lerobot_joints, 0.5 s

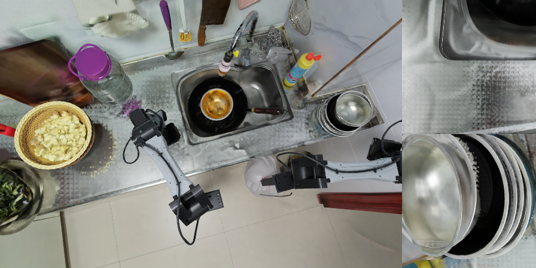R joints -103 58 66 -75 -39 18, 59 -444 262, 54 -44 -72, -72 21 -67, 25. L joints 19 89 81 -80 25 8, 281 252 192, 16 -39 -91, 16 -89 42, 25. Camera 56 207 1085, 23 -6 -97, -25 -97 0
{"right_j1.pos": -102.7, "right_j2.pos": 58.2, "right_j3.pos": 66.2, "right_j4.pos": -74.6, "right_j5.pos": -38.5, "right_j6.pos": 17.8, "right_grip.pos": 26, "left_j1.pos": 19.2, "left_j2.pos": 89.5, "left_j3.pos": 80.6, "left_j4.pos": -80.1, "left_j5.pos": 25.0, "left_j6.pos": 7.6, "left_grip.pos": 26}

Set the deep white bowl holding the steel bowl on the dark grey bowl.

{"done": true}
